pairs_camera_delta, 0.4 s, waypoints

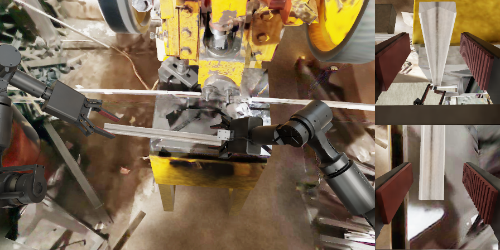R 82 39 1022, -40 5 91, 9 -99 10, 55. L -238 8 1054, 71 43 56, 13 -86 50, 54. Camera 935, 0 -50 -86

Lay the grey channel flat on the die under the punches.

R: position x=+1 y=-1 z=+0 rotation rx=+0.2 ry=+0.1 rz=-0.2 grip=+2 | L: position x=+0 y=+0 z=+0 grip=-1
